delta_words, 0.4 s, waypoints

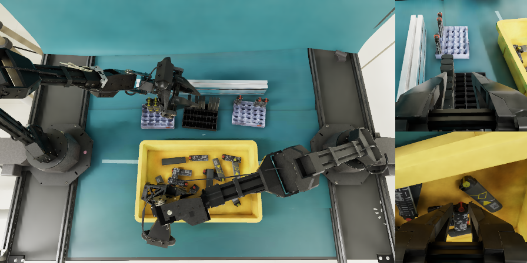R -74 780 43, 0 95 30, -97 -7 23, 19. L 4 684 311, 92 38 -11, -12 0 -99, 31. Camera 806, 1 96 29, 100 -1 0

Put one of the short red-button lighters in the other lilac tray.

R close 14 L left 139 up 60 near 66 tipaway 0 open 1
